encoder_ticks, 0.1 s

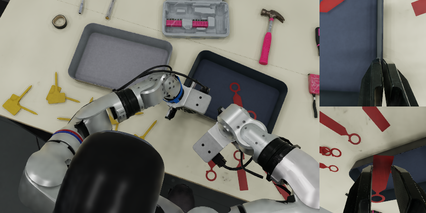R joints -88 -75 92 -26 -10 3 71, 244 -159 128, 10 -8 -99, 53 85 -1, 22. L joints -60 5 -49 41 9 23 -58, 305 -68 39, 3 -54 -84, -98 13 -12, 3. Camera 15 -63 925, 29 9 -95, 30 -95 0
1049,1195,3094,1750,1930,2084,2853,22,1360,2110,1495,2512,2152,2306,1384,3

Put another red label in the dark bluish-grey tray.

1048,1207,3096,1937,1927,1921,2816,0,1360,2110,1495,2512,2152,2306,1384,0
